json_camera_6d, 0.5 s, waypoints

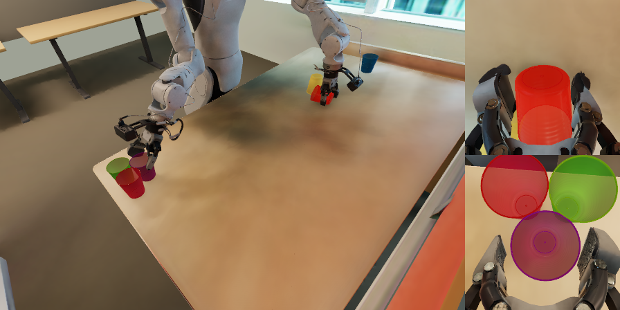R -305 24 820, -42 90 11, -74 -41 53, 90. L 426 -249 1112, 12 75 65, -65 55 -53, 67. Camera 616, -8 -74 -67
{"right": {"position": [-0.305, 0.024, 0.820], "rotation": [-0.525, -0.142, -0.839, -0.742, -0.407, 0.533], "gripper": 0.090}, "left": {"position": [0.426, -0.249, 1.112], "rotation": [0.753, 0.359, -0.552, -0.648, 0.551, -0.526], "gripper": 0.067}}

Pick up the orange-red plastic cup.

{"right": {"position": [-0.300, 0.003, 0.811], "rotation": [-0.526, -0.141, -0.839, -0.742, -0.407, 0.533], "gripper": 0.090}, "left": {"position": [0.422, -0.274, 1.090], "rotation": [0.753, 0.360, -0.551, -0.648, 0.551, -0.526], "gripper": 0.059}}
